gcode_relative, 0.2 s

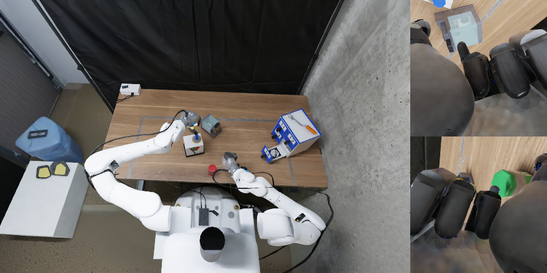R 403 -134 117, 58 -55 -60, -69 -72 0, 59, tips -65 -131 229, -61 -202 229, -27 -140 130, -8 -146 122, 9 -152 116. L 531 98 251, -1 0 -100, 100 -8 -1, 42, tips -63 146 219, -63 199 219, -28 152 127, -8 157 118, 9 162 111. Camera -86 39 1314, 47 1 -88, 3 -100 1

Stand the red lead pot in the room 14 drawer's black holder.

T1 G91 G1 X-3.1 Y16.6 Z0.5 A1.1 B0.7 C2.5 S61.7
T2 G91 G1 X0.0 Y0.0 Z0.0 A0.0 B0.0 C0.0 S43.8
